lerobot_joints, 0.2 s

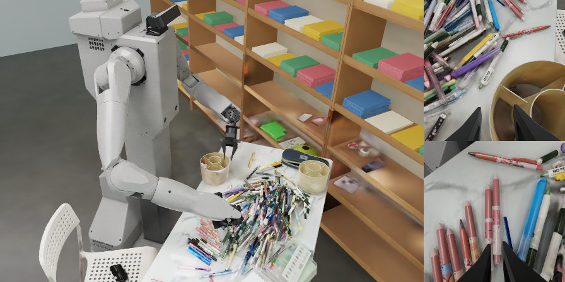R joints -33 -48 54 71 -10 36 95, 468 -294 55, -52 48 -71, 69 73 -1, 11. L joints 2 38 -33 -114 2 38 50, 408 37 132, 12 -70 -70, -97 -22 6, 30. Camera 895 -1512 1341, -28 77 -56, 94 35 0
{"right_j1.pos": -33.0, "right_j2.pos": -48.5, "right_j3.pos": 54.1, "right_j4.pos": 71.0, "right_j5.pos": -10.3, "right_j6.pos": 35.6, "right_j7.pos": 94.9, "right_grip.pos": 13, "left_j1.pos": 2.5, "left_j2.pos": 38.5, "left_j3.pos": -32.7, "left_j4.pos": -114.2, "left_j5.pos": 2.0, "left_j6.pos": 38.4, "left_j7.pos": 50.1, "left_grip.pos": 34}

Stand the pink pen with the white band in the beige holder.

{"right_j1.pos": -35.5, "right_j2.pos": -48.7, "right_j3.pos": 60.6, "right_j4.pos": 70.9, "right_j5.pos": -10.7, "right_j6.pos": 36.0, "right_j7.pos": 91.0, "right_grip.pos": 14, "left_j1.pos": 2.3, "left_j2.pos": 37.4, "left_j3.pos": -33.7, "left_j4.pos": -112.0, "left_j5.pos": 1.3, "left_j6.pos": 36.6, "left_j7.pos": 49.1, "left_grip.pos": 33}
